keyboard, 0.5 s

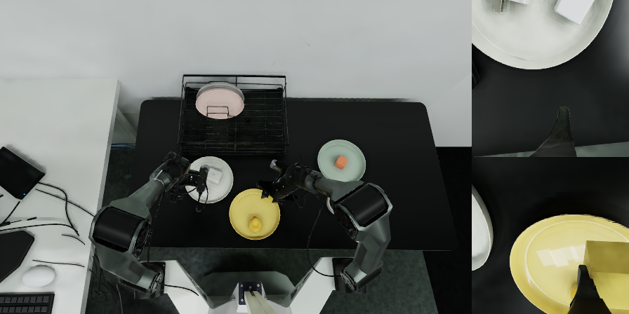R 113 1022 220, -31 95 -6, 90 27 -35, 32. L -193 963 247, -18 98 1, -16 -2 -99, 60. Camera 1094, 0 94 34, 100 0 0

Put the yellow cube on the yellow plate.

R> a17 f31 s15 q6 x32
